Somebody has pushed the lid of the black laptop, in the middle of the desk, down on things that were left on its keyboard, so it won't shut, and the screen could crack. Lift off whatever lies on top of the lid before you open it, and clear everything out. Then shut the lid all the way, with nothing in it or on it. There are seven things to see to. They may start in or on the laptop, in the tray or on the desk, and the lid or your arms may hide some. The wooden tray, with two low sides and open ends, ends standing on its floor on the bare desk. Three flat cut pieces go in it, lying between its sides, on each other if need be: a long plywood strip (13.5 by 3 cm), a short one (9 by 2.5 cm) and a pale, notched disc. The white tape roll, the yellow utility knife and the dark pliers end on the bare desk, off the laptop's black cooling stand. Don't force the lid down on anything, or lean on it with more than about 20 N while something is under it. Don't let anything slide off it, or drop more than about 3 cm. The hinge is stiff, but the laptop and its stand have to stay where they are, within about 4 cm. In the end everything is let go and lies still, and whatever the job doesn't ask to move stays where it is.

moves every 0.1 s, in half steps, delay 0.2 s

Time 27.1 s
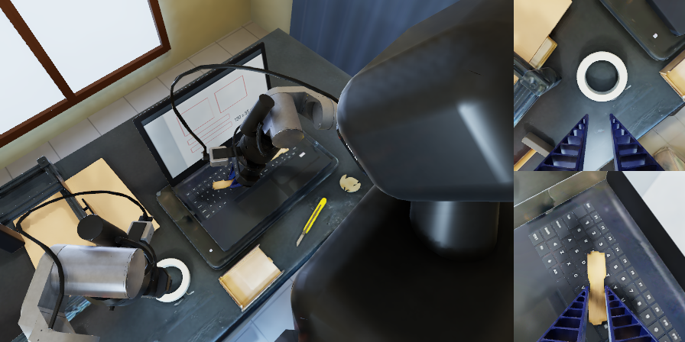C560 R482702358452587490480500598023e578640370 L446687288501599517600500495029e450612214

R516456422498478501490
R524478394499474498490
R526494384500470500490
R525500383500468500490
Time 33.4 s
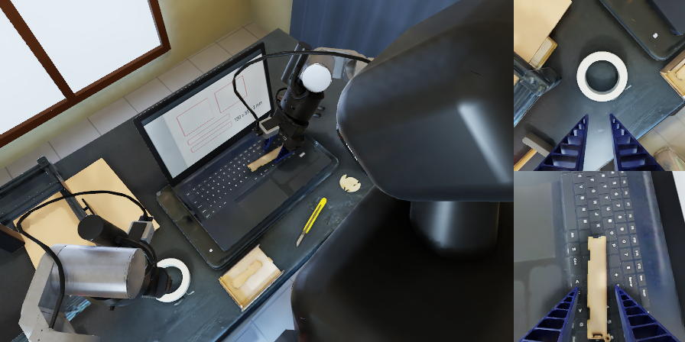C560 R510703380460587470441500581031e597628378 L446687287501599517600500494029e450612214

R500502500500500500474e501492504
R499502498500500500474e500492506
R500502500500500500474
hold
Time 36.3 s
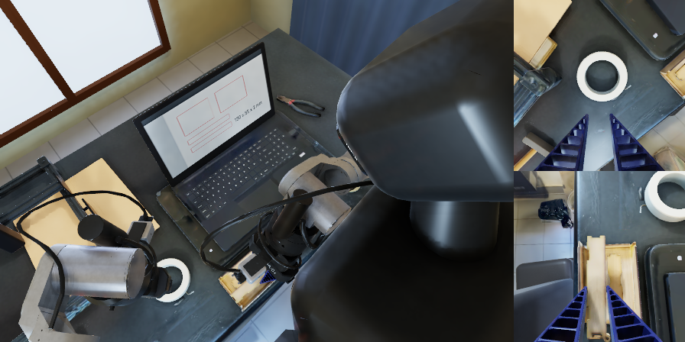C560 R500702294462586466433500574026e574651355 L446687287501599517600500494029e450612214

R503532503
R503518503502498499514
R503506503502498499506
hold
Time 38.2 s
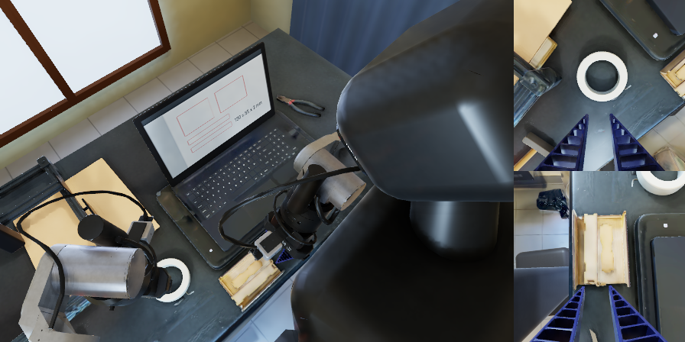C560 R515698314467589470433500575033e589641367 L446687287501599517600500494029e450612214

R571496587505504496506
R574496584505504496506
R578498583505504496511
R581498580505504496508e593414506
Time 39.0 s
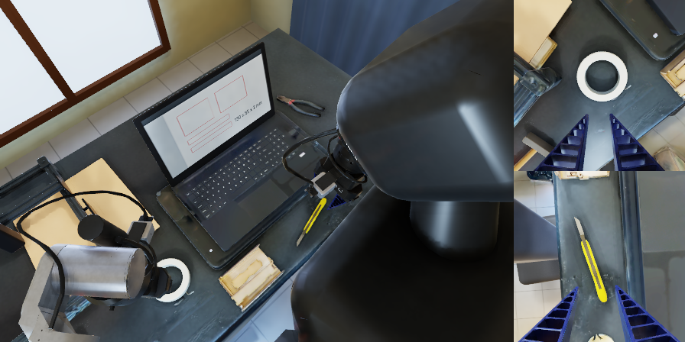C560 R548697348472593476436500577055e623605375 L446687287501599517600500494029e450612214

R591502577506504495517
R591502577505504493512
R574502563503502495512
R556502549505502496508
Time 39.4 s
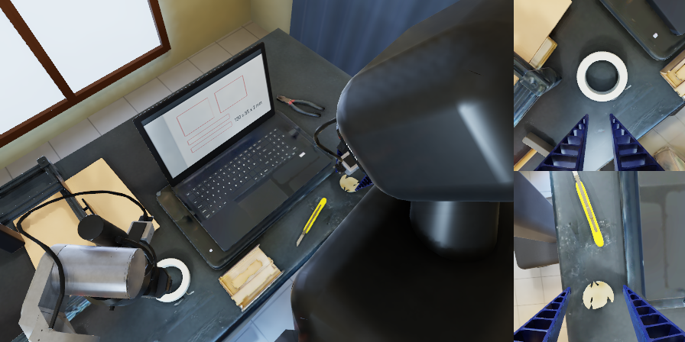C560 R565697361474594479437500578074e627584375 L446687287501599517600500494029e450612214

R531502523
R511502506
hold
hold
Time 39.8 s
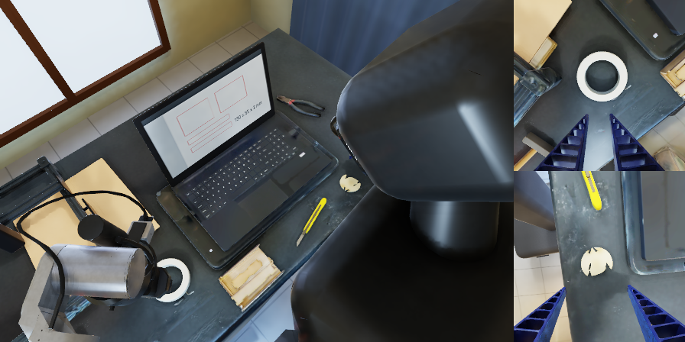C560 R572697367476595481438500578081e626576374 L446687287501599517600500494029e450612214

R493520495
R485538489
R475552487500500503494
R474560488501500502494
R485546492
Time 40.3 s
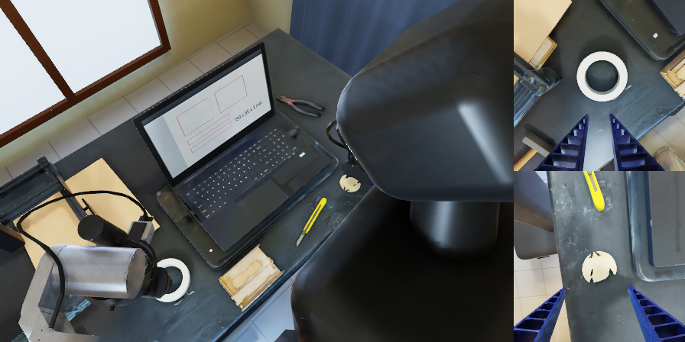C560 R569704365476595481438500578079e628585374 L446687287501599517600500494029e450612214

R493528498
R498516504
R498510504
R498504504501498502460
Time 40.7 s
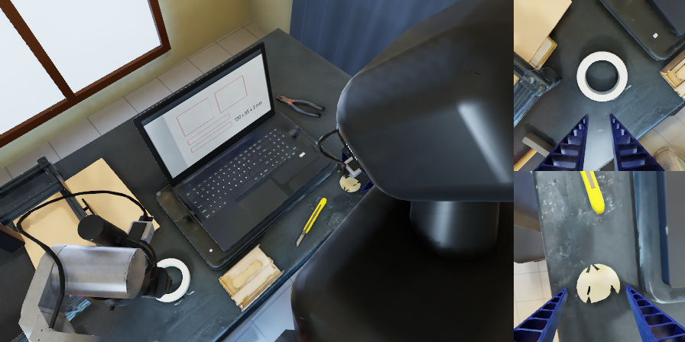C560 R568711363476595481439500579076e631597373 L446687287501599517600500494029e450612214

R500502503501498502460
R501502502500500500460
R503502503500500500460
R503502503500500500460
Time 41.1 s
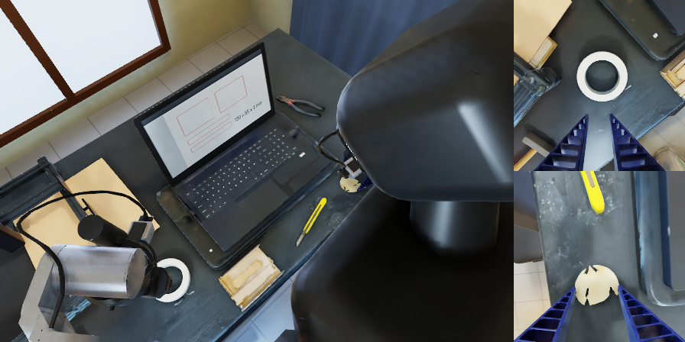C560 R567712364475595481438500578056e631598373 L446687287501599517600500494029e450612214

R503502503502500499460
hold
hold
R501476502
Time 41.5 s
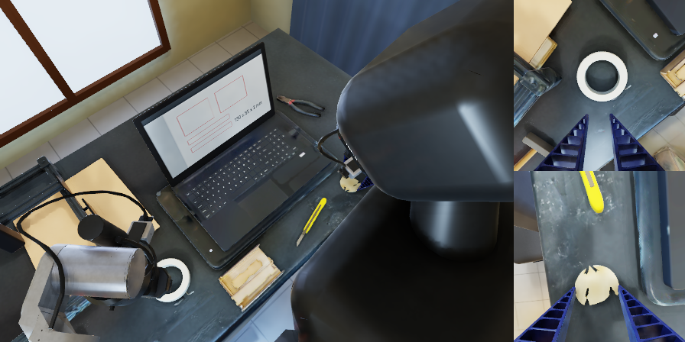C560 R567712364475595481438500579056e630595373 L446687287501599517600500494029e450612214

R501450502
R478426484498496501490
R465416467498492501490
R439442442500486503490
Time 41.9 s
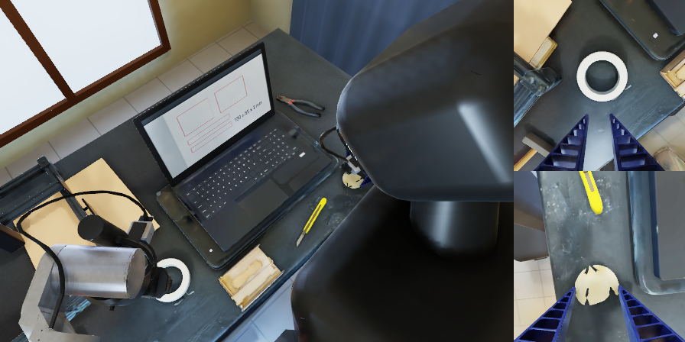C560 R566701362477595481437500578056e629593374 L446687287501599517600500494029e450612214

R420472424500482503490
R402486413500480506490
R403492414501478504490
R404494412500478503490
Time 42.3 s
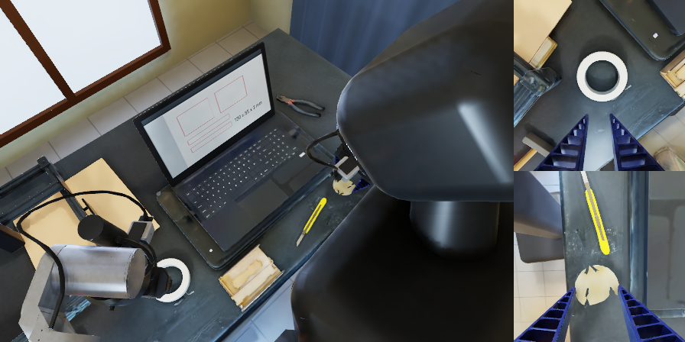C560 R551695347480595478429501570056e621606376 L446687287501599517600500494029e450612214

R405496416500480503490
R406498417500480503490
R409498418500480503490
R409498418500480503490
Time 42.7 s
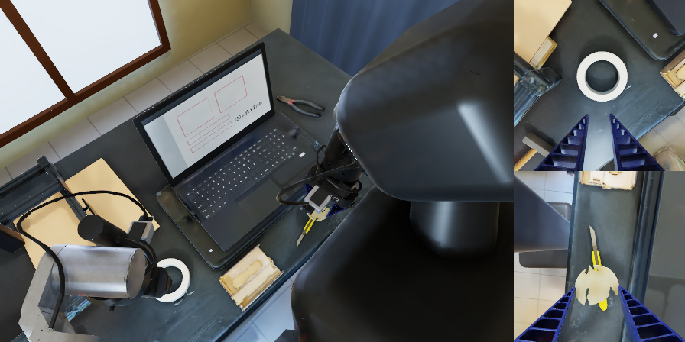C560 R534695331482595475421501561056e602628375 L446687287501599517600500494029e450612214

R409498418501480502490
R410500419501482502490
R410500419501482502490
R416508425503482500490e381488461
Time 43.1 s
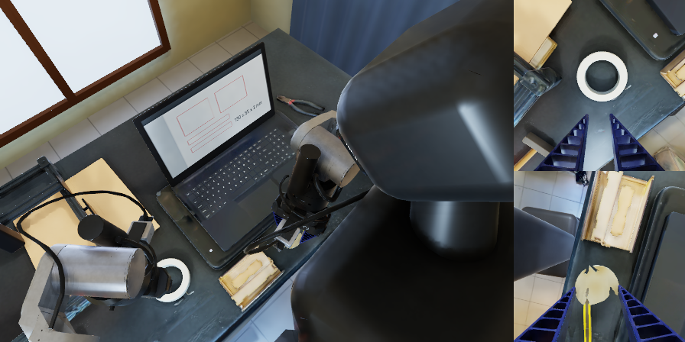C560 R516695313485595473413500549056e574638369 L446687287501599517600500494029e450612214

R417514429501484502490e392478462
R446528451500488500490
R471538470499492498490
R488526489
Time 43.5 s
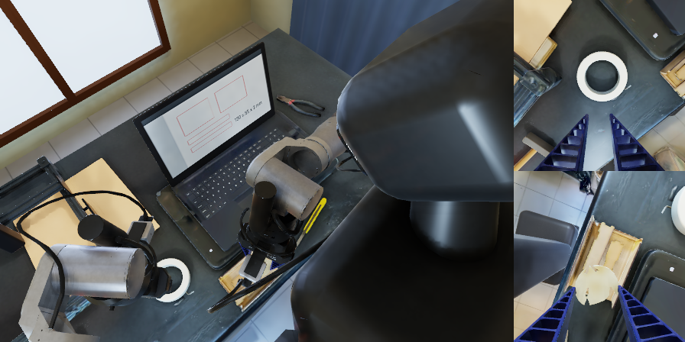C560 R500699299488595471408500539056e555638361 L446687287501599517600500494029e450612214

R493508498
R496500498
R497500500
hold
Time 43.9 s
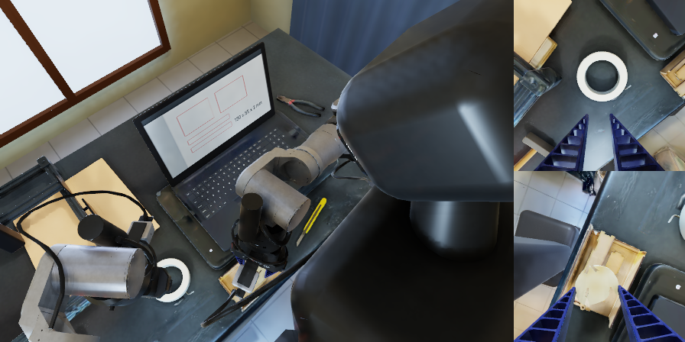C560 R499701298489595471408501538056e553639359 L446687287501599517600500494029e450612214

hold
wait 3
R491506505
R482512513
R486528512
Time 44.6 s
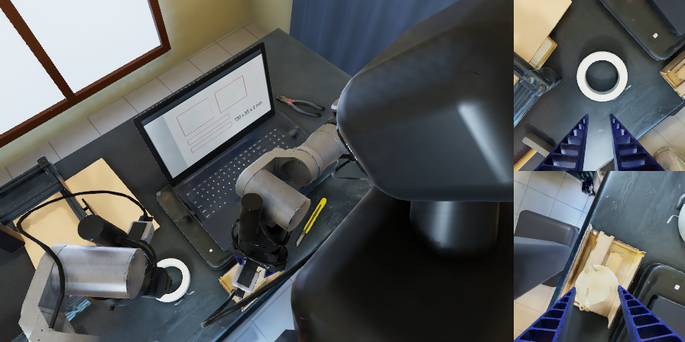C560 R498702299488595471407500538056e553639358 L446687287501599517600500494029e450612214

R494538505
R501534502
R501522502
R500512500502502499514
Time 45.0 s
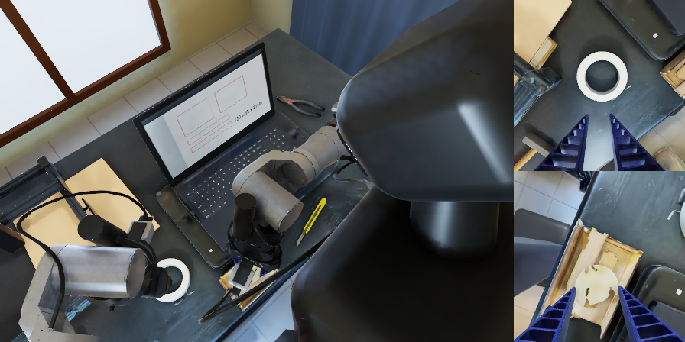C560 R497708300488595471407500538056e554640358 L446687287501599517600500494029e450612214

R501506502502502499508
R501502502500500500505e495490507
Re497490508
R503500503
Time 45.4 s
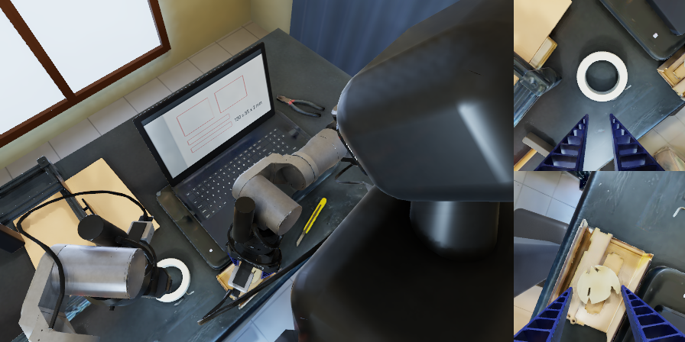C560 R496709300487595472408499538064e554640358 L446687287501599517600500494029e450612214

R504500499
hold
hold
hold
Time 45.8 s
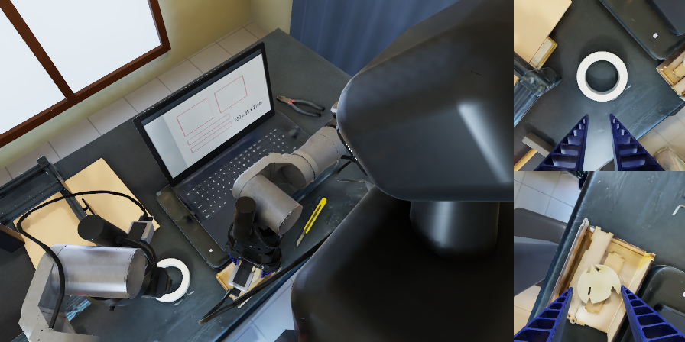C560 R496709300488595471408500538064e553639358 L446687287501599517600500494029e450612214

hold
hold
R498474501
R500448503
R489422521500510503500
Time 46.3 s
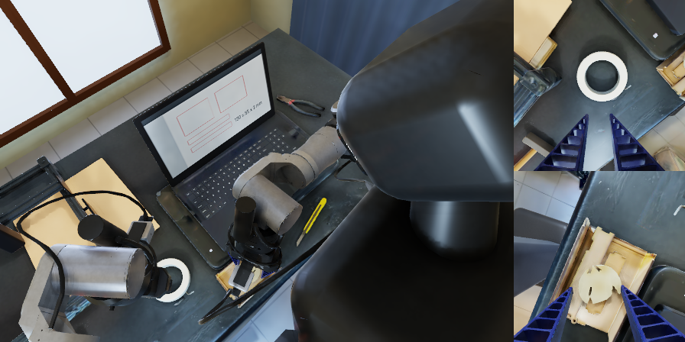C560 R497706300488595471408500539064e553638360 L446687287501599517600500494029e450612214

R485410537500518503500
R475414565498528507488
R469424586497538508488
R470430599497544508485
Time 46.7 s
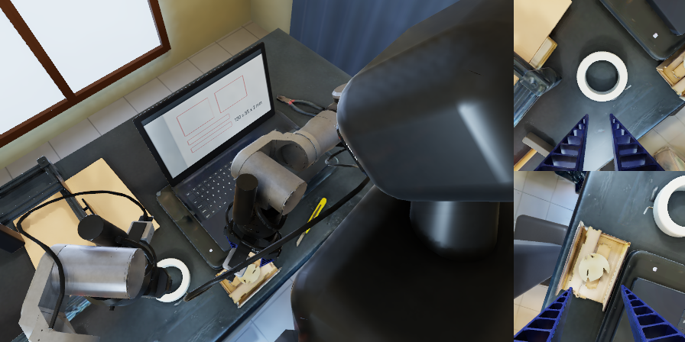C560 R493689310481594473416499554056e554632366 L446687287501599517600500494029e450612214

R470430596497542508490e529456549
R470432596497542508486e525450547
R465430600497544508490
R467430598497544508487
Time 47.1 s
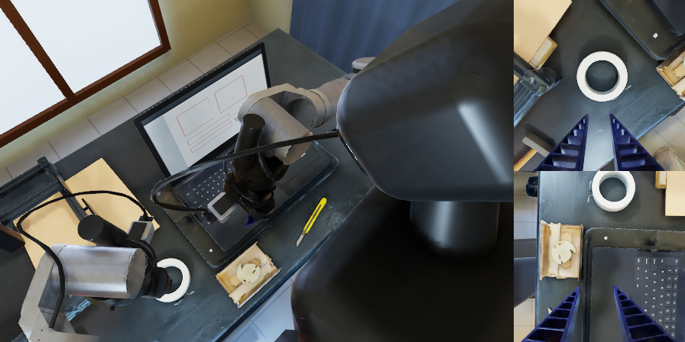C560 R487675330468592478437497578038e560625375 L446687287501599517600500494029e450612214

R467432601498544507491
R468432600495544507487
R469432601495544507490e511450525
R469432601498544507486e509444522
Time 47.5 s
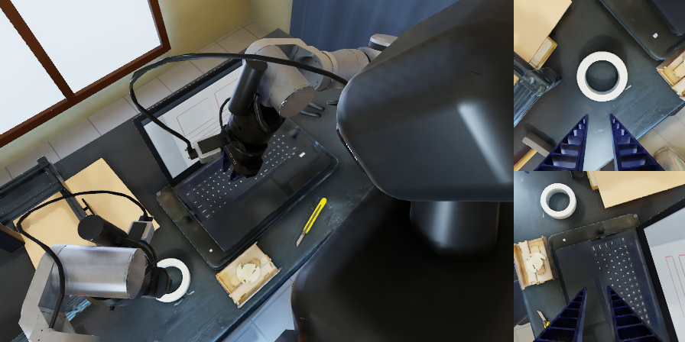C560 R482662348459590486462497592024e563617380 L446687287501599517600500494029e450612214

R467430601498544507490
R467434598495542507491
R465438600497538505495
R457452596498530504492
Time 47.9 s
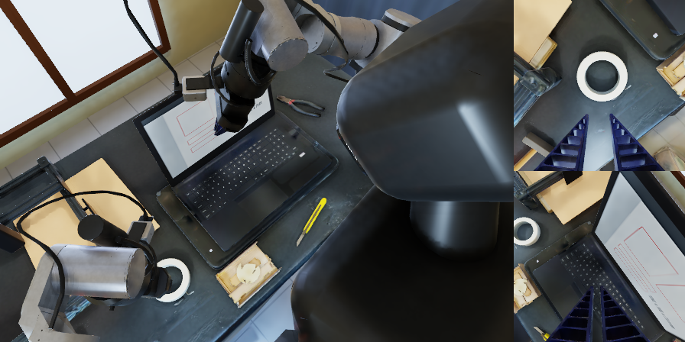C560 R474647371452588499496499600006e562607383 L446687287501599517600500494029e450612214

R447460594498522504500
R439474588500512503500e454458484
R436480585501508502500e445456477
R449490566
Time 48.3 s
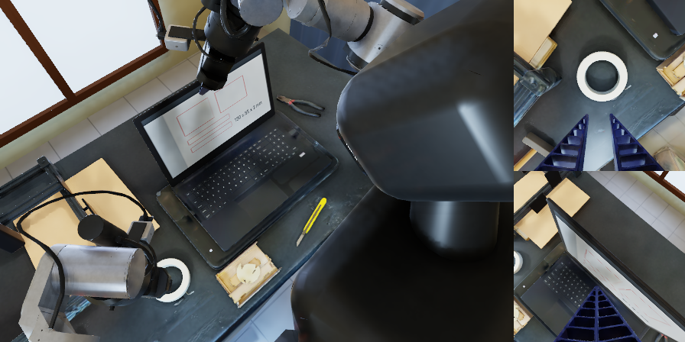C560 R464640388450586504507499600000e556600381 L446687287501599517600500494029e450612214

R458494553
R480498531
R495500512
R501502504
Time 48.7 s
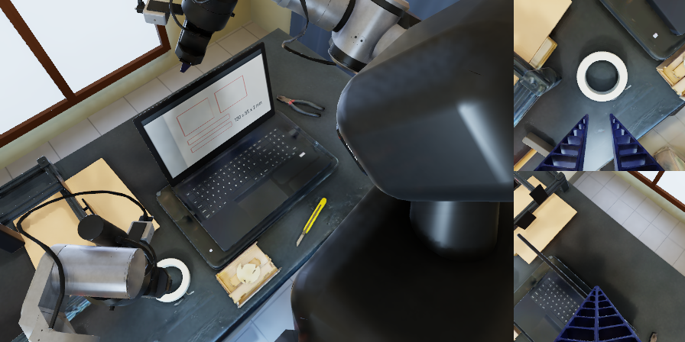C560 R456638398450586505509500600000e547594377 L446687287501599517600500494029e450612214

R500502503
R500502503
R500504503
hold
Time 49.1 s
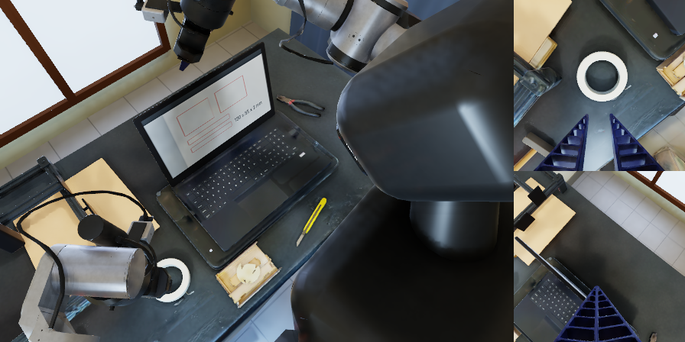C560 R456638398450586505510500600000e547594376 L446687287501599517600500494029e450612214

hold
hold
R498522504
R497542505
R497560505
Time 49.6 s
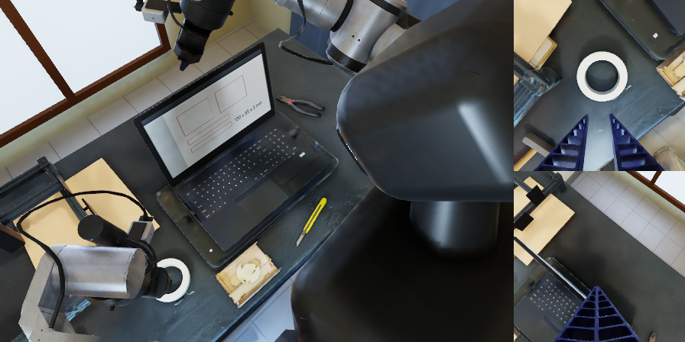C560 R455639398450586506510499600000e547595376 L446687287501599517600500494029e450612214

R495566507
R515540487
R532508467
R544486450
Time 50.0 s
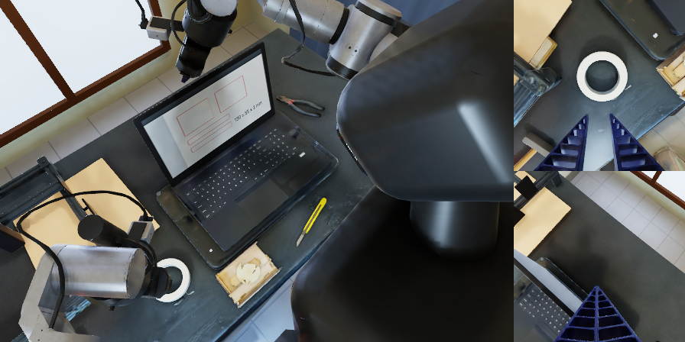C560 R457650398450586506511500599000e550601378 L446687287501599517600500494029e450612214

R556490437
R566496426
R572500418
R575510413
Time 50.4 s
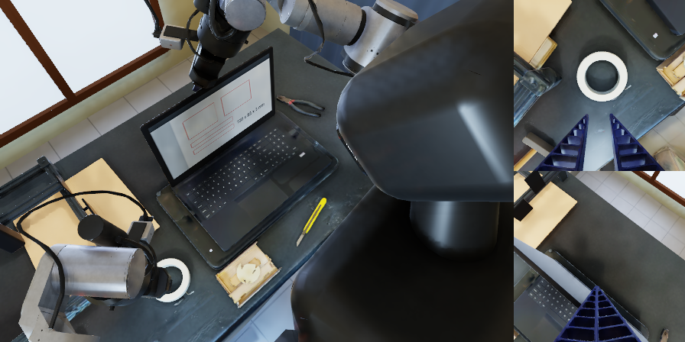C560 R468647386449586507512499599000e561605382 L446687287501599517600500494029e450612214

R575516413
R576526414
R573532417
R570542422
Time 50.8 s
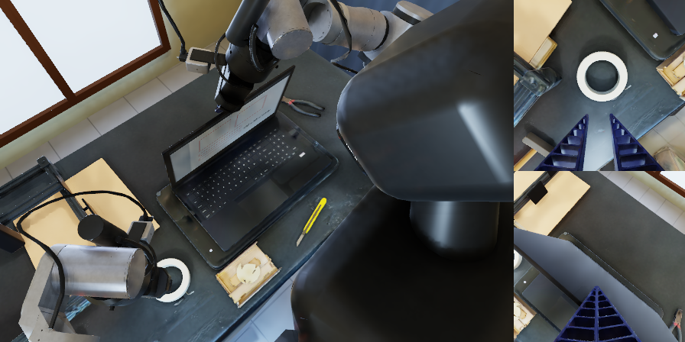C560 R481650372450586506511499599000e570609385 L446687287501599517600500494029e450612214

R568548426
R567562431
R562568435
R558578439e536530492
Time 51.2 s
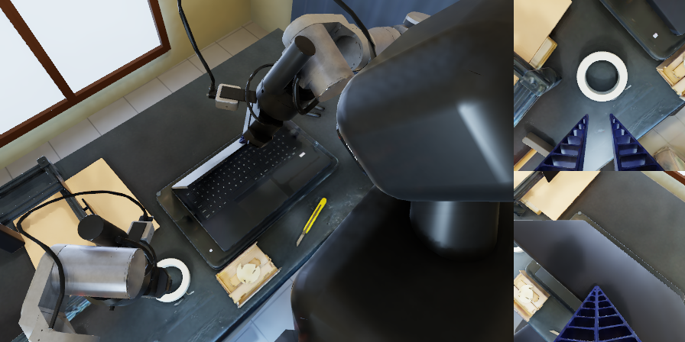C560 R494659357449586506511499599000e578615385 L446687287501599517600500494029e450612214

R553582442e535534488
R548586452
R541588456
R532580464
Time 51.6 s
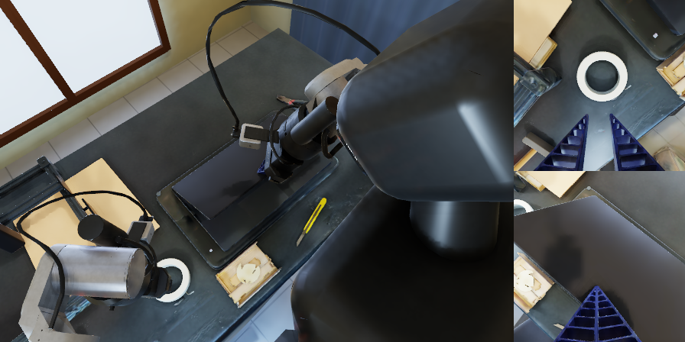C560 R504677346449586507510498599000e585623381 L446687287501599517600500494029e450612214

R526572472
R518560481
R515552487
R511542491
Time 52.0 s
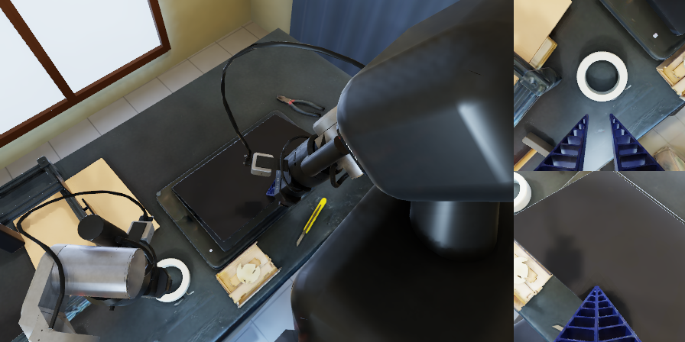C560 R508690342450586506510499600000e590630378 L446687287501599517600500494029e450612214

R508538493
R506530495
R506526498
R506522498e512514487
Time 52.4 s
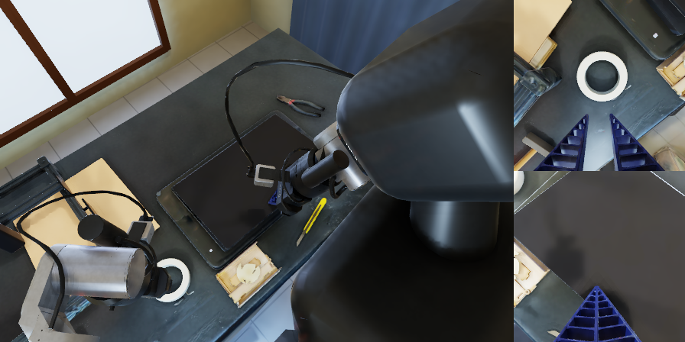C560 R509697341450586506510499600000e592633375 L446687287501599517600500494029e450612214

R503522497e511514488
R502518499
R503518500
R503518500
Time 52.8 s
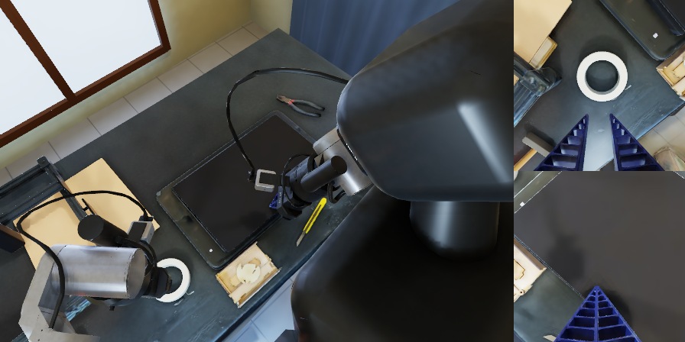C560 R509701340450586505510499600000e594636373 L446687287501599517600500494029e450612214

R503516500
R502508499
R504506499
R504506499
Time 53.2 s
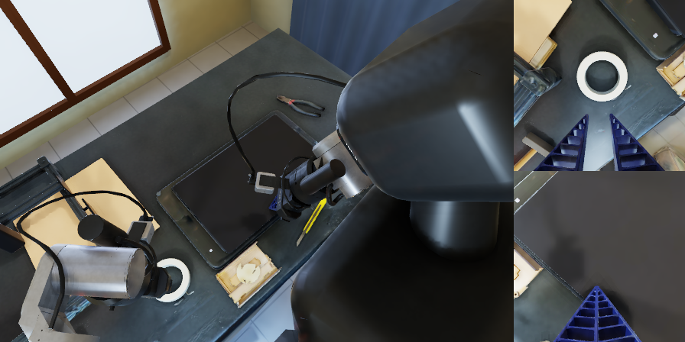C560 R509703340450586506510499600000e594636373 L446687287501599517600500494029e450612214

R504506499
R506506500
R506506500
R507506499
R507506499
R506506500
R506506500
R507506499
R507506499
R506506500
R505478503499500498514
R505452509499502498506
R494436551500508500511
R489440587500512500508
